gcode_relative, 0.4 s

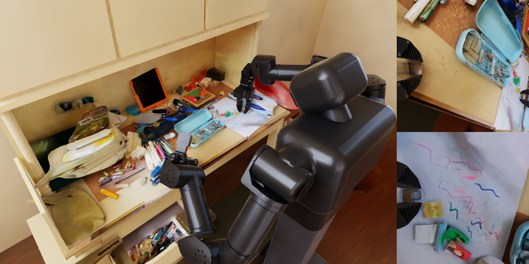R 552 -290 17, 0 0 -100, 94 34 0, 20. L 443 153 20, 36 -68 -64, -88 -47 0, 18. Camera -212 686 930, 57 -49 -66, -65 -76 0

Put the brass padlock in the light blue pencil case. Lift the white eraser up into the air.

T1 G91 G1 X3.3 Y68.8 Z48.3 A3.9 B0.9 C-7.1 S6.2
T2 G91 G1 X8.0 Y-37.9 Z60.6 A0.2 B0.1 C-10.6 S3.7
